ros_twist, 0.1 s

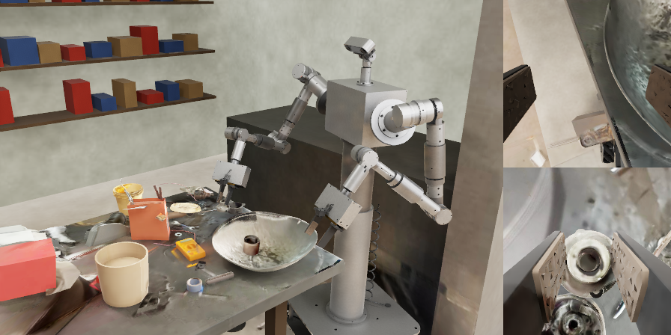R 514 -128 74, 42 34 -84, 63 -78 0, 30. L 377 438 167, 58 -1 -82, 0 -100 1, 78. Camera 1018 1616 884, -32 -88 -34, -94 34 0

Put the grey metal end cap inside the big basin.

right_twist: {linear: {x: -0.004, y: 0.000, z: 0.043}, angular: {x: 0.00, y: 0.00, z: 0.00}}
right_gripper: {position: 0.011}
left_twist: {linear: {x: 0.000, y: 0.000, z: 0.000}, angular: {x: 0.00, y: 0.00, z: 0.00}}
left_gripper: {position: 0.078}
